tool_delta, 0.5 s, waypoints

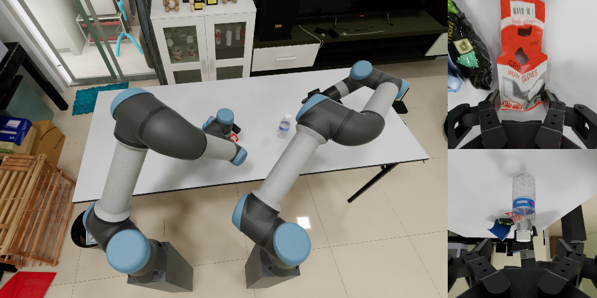R 410 866 817, -83 50 -23, 27 0 -96, 85. L -24 1032 692, -9 99 9, 72 12 -68, 55. Camera 1812, -1 83 55, 100 1 0

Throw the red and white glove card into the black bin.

R500500500500500500499 L499500495500500500460
